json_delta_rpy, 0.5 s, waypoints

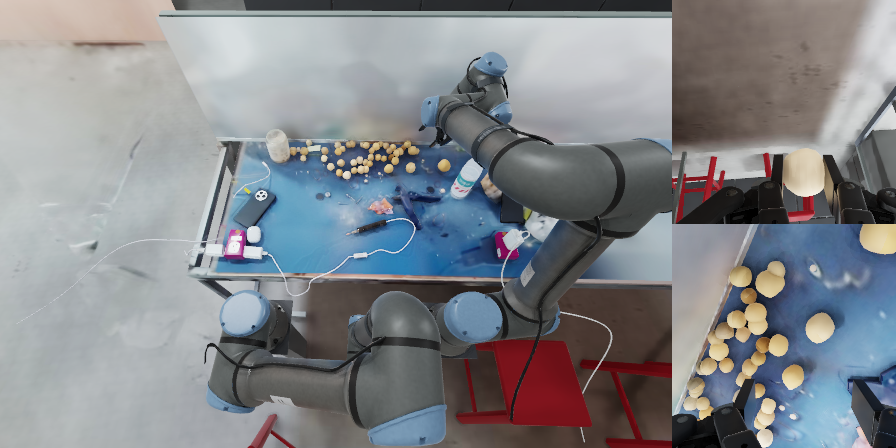R 623 -256 185, 11 29 -95, -84 -48 -24, 67. L 21 -81 -190, 67 10 -74, -4 99 10, 29. Camera -142 42 952, 47 2 -88, 2 -100 -1

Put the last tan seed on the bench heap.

{"right": {"position": {"x": -0.1, "y": 0.1, "z": -0.1}, "rotation": {"roll": 0.0, "pitch": 0.0, "yaw": 0.1}, "grip": 0.75}, "left": {"position": {"x": 96.9, "y": -4.7, "z": 189.8}, "rotation": {"roll": -8.7, "pitch": 2.0, "yaw": 3.5}, "grip": 0.00}}
